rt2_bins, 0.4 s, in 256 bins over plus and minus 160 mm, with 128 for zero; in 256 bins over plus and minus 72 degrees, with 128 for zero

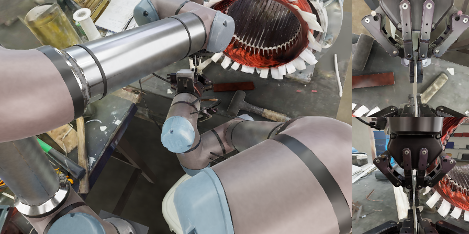R 552 213 129, 91 18 -38, 19 -98 0, 5. L 599 221 135, 0 0 -100, -18 98 0, 5. Camera 74 6 758, 42 29 -86, 32 -93 -16

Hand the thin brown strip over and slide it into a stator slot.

0 128 128 128 128 128 128 255 128 128 128 128 128 128 197
